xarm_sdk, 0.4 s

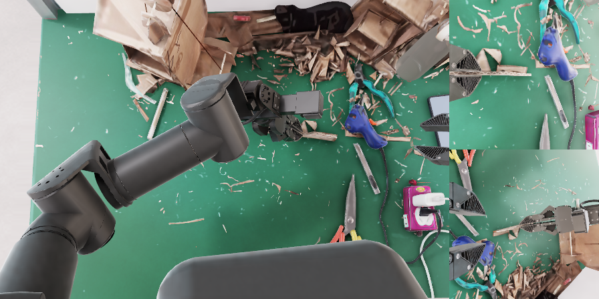R 309 -333 220, 22 61 -76, 94 -34 0, 39. L 364 -136 30, -7 -55 -83, -99 12 0, 7. Camera 155 32 870, 20 0 -98, -1 -100 0
right.set_servo_cartesian([309.0, -332.6, 219.8, 179.9, -40.5, 70.0])
right.set_gripper_position(309)
left.set_servo_cartesian([364.0, -136.1, 30.0, 179.7, -34.0, -96.9])
left.set_gripper_position(53)

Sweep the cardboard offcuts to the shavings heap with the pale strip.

right.set_servo_cartesian([309.0, -332.6, 219.8, 179.9, -40.4, 70.0])
right.set_gripper_position(315)
left.set_servo_cartesian([393.6, -137.5, 31.7, 179.9, -33.7, -95.6])
left.set_gripper_position(40)
